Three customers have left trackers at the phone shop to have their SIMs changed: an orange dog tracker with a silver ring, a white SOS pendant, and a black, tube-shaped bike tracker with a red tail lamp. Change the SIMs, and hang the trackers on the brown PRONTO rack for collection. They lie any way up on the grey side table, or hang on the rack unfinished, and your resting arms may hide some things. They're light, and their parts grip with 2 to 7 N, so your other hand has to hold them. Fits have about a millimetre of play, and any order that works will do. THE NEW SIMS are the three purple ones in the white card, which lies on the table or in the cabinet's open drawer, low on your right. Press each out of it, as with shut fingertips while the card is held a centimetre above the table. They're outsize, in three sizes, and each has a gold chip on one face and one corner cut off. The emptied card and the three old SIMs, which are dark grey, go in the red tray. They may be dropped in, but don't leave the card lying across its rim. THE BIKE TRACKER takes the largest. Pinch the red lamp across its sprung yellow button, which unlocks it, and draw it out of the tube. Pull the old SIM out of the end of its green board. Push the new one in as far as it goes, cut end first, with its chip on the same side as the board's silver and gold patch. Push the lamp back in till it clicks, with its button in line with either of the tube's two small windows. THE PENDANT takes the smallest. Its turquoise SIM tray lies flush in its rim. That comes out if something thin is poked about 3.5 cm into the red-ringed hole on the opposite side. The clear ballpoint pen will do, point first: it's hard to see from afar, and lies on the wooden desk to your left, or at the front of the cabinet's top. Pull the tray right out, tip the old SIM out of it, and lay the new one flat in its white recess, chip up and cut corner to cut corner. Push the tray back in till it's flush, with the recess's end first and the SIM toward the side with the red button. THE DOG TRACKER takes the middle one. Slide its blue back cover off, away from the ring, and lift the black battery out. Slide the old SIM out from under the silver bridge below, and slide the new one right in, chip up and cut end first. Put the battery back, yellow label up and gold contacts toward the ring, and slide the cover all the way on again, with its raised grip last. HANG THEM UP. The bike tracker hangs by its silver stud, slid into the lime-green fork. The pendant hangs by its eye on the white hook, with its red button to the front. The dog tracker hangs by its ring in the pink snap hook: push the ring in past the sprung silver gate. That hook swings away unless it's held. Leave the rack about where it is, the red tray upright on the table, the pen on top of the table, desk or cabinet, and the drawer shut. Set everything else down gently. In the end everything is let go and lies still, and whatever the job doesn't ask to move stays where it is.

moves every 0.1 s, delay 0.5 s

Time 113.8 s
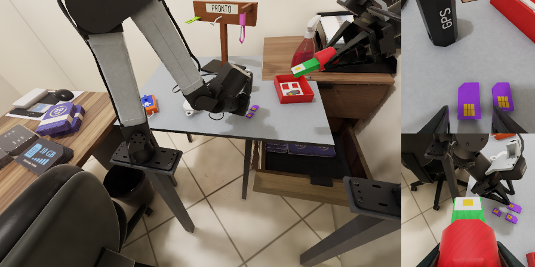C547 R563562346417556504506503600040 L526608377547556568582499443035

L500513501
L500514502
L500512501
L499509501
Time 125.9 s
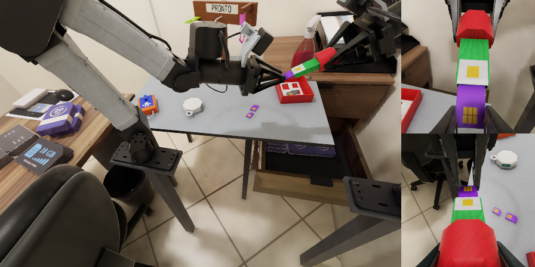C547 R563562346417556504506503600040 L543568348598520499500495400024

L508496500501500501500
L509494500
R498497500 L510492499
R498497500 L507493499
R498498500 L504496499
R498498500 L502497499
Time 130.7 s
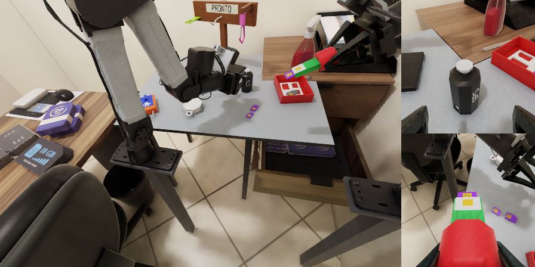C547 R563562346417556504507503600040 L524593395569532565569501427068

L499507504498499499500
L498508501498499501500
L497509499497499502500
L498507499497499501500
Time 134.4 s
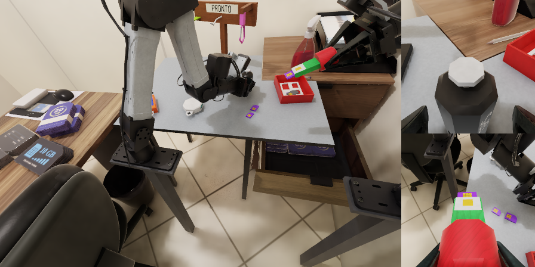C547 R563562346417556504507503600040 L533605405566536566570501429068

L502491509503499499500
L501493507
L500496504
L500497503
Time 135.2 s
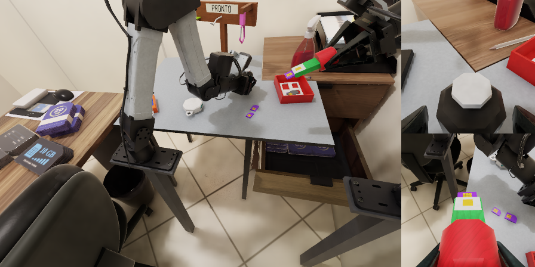C547 R563562346417556504507503600040 L535604407566535567571501429068

hold
L500500499500500500460
L500500499500500500460
L500500500500500500460
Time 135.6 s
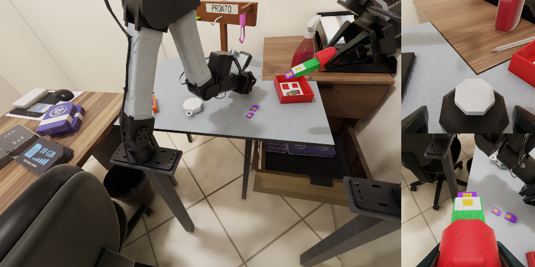C547 R563562346417556504507503600040 L535603408566534567571502430068

L500500499500500500462
L500500499500500500462
L500500499500500500462
hold
hold
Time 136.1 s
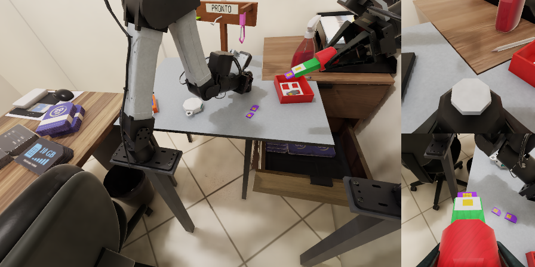C547 R563562346417556504507503600040 L535603408566534567571502430040

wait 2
R487487506509500499500 L505478495501502499490
R473475513517501498500 L510455490502504497490
R471465517522503499500 L508441490502502495490
R479464518518506501500 L507434491503500492490
R498473524513508501500 L497456484499498489490
R510480529511508501500 L490476478495496486490
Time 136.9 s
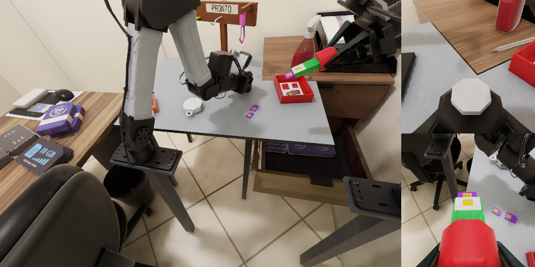C547 R563562347417556505507502600040 L535603408565535567571502430040

R517481532512508500500 L483496471491497486490
R524483534513507500500 L483502470489497486490
R528486535513506500500 L485496472490497485490
R531488535515505500500 L487490474491497483490
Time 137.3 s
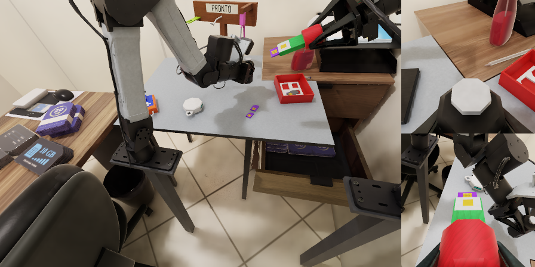C547 R555550354416551521507472596040 L535590406566534567571502429040

R523491526513503499500 L491491480493498486490
R526496523513502499500 L490493480492498487490
R531500523514503500500 L489493476491498487490
R538504527516504500500 L488490473491498485490
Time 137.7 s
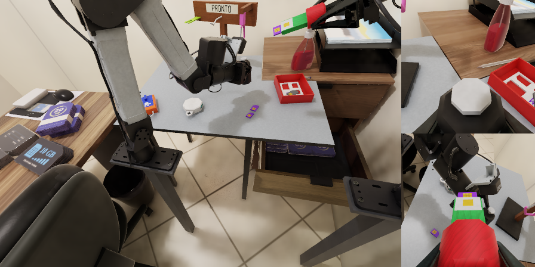C547 R559543363418546533514460590040 L530588398567530568573489432040

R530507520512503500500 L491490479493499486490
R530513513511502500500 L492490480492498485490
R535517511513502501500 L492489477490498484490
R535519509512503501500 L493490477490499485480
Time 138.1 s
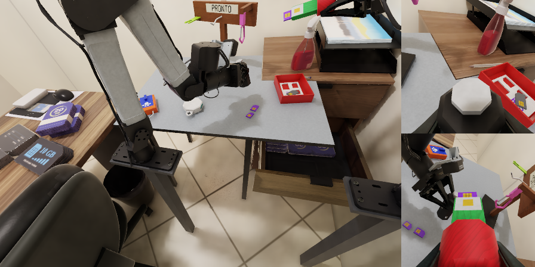C547 R569540373420539545519446582040 L526586391569526568572474436040

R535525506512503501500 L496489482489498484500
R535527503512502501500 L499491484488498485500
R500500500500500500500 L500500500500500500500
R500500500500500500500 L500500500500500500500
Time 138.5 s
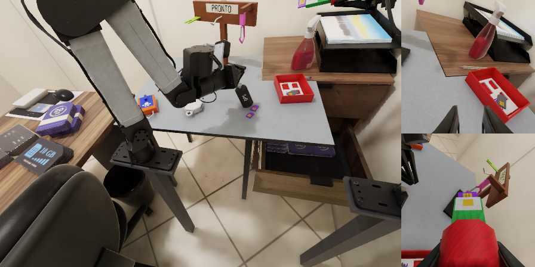C547 R579538379421531554522433571040 L524583385571520568569462439010

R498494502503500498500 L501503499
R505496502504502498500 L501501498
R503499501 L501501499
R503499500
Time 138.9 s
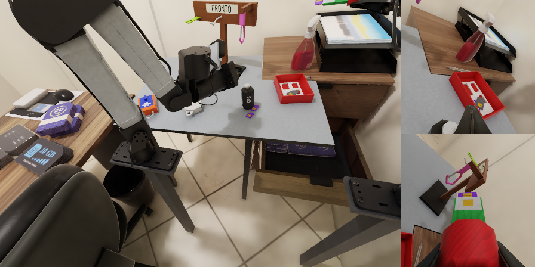C547 R590542382424521561524422558040 L524578380572516567564448444000

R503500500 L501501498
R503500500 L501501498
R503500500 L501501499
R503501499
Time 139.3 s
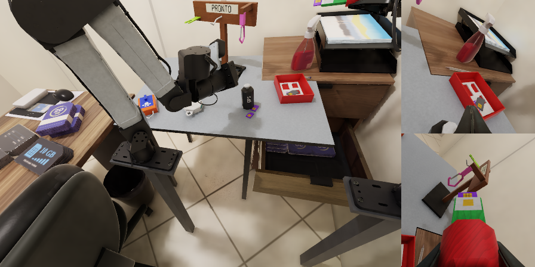C547 R589541382422521559523422558040 L524579380572516568564448443000

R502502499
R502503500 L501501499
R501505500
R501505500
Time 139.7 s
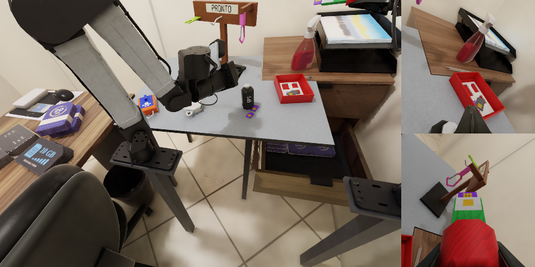C547 R589541382423521560523421557040 L524579380572516568564448443000

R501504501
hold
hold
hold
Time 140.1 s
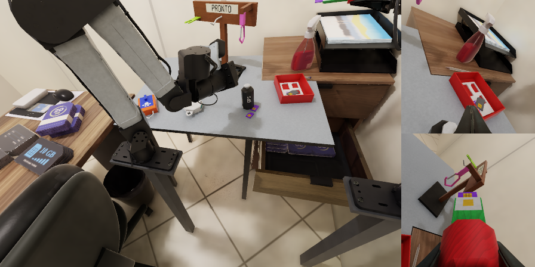C547 R589540382423520560523421556040 L524579380572516568564448443000

hold
L503492484502501503540
L505482470504502507540
L517473471507501507540
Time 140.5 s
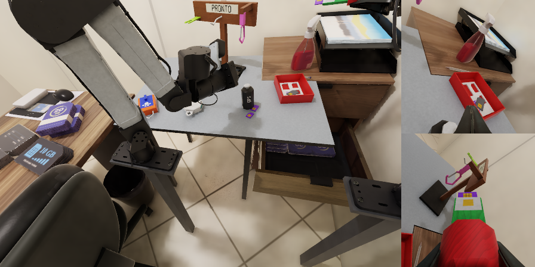C547 R590541382424521561524421557040 L524579380572516568564448443000

L529467484510498506529
L531478493509496508519
L513502492509495511506
L497519490509496513500
L488531488510496516500
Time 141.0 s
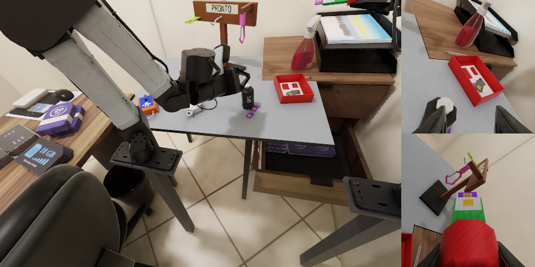C547 R590541382424521561524421557040 L526579371574523563565454440049

L474531497509496514500
L463529506509494512500
L459523512508494510500
L462525511507496511500
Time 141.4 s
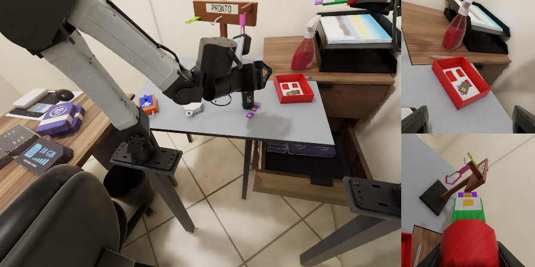C547 R590541382424521561524421557040 L535577366572526564569465436068

L465526511506498512500
L470526509505500512500
L477524506504501511500
L492518508503501507500
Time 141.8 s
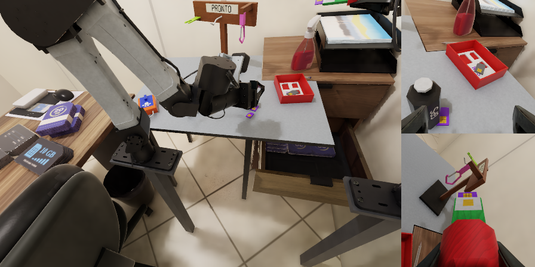C547 R590541382424521561524421557040 L528586364569530566573478435068

L502512510502501503500
L506509511502500501500
L508505510
L509501510
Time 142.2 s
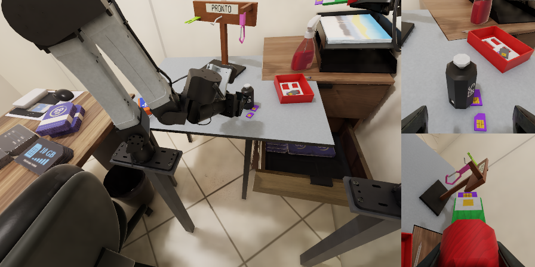C547 R590541382424521561524421557040 L518594367564534569575488435068

L508499509501500499500
L508498509
L508499509501500498500
L507499509
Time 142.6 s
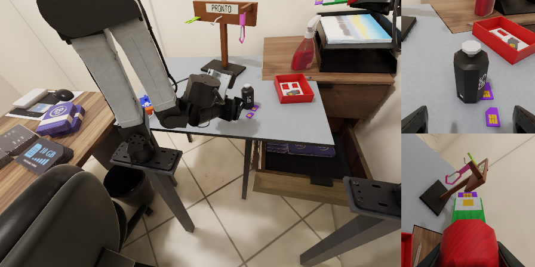C547 R590541382424521561524421557040 L518598369564535569575491435068

L505499507
L503498505501499498500
L502497504
L500497504
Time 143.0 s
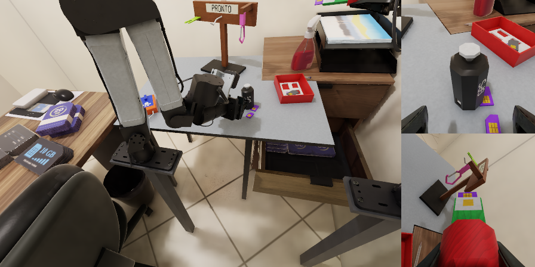C547 R590541382424521561524421557040 L521599371564534568575491434068

L500497504
L500496504
L500496504
L500498503
